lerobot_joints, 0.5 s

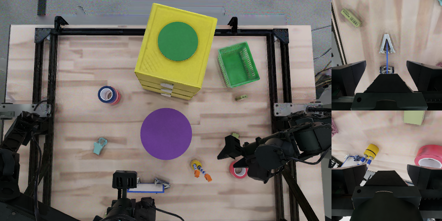R joints 20 55 17 -7 -11 -46, -122 -221 73, -42 59 -69, -43 -80 -42, 78. L joints -31 124 113 -80 1 -29, -218 109 127, 0 1 -100, 100 -3 0, 78. Camera 1 3 699, 8 -2 -100, 0 -100 2
{"right_j1.pos": 20.5, "right_j2.pos": 55.4, "right_j3.pos": 16.9, "right_j4.pos": -7.0, "right_j5.pos": -10.9, "right_j6.pos": -46.0, "right_grip.pos": 98, "left_j1.pos": -31.0, "left_j2.pos": 124.1, "left_j3.pos": 112.9, "left_j4.pos": -80.1, "left_j5.pos": 0.5, "left_j6.pos": -29.2, "left_grip.pos": 99}

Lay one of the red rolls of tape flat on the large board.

{"right_j1.pos": 22.5, "right_j2.pos": 48.0, "right_j3.pos": 18.9, "right_j4.pos": -28.3, "right_j5.pos": -19.9, "right_j6.pos": -32.8, "right_grip.pos": 99, "left_j1.pos": -31.0, "left_j2.pos": 124.1, "left_j3.pos": 112.9, "left_j4.pos": -80.1, "left_j5.pos": 0.5, "left_j6.pos": -29.2, "left_grip.pos": 100}
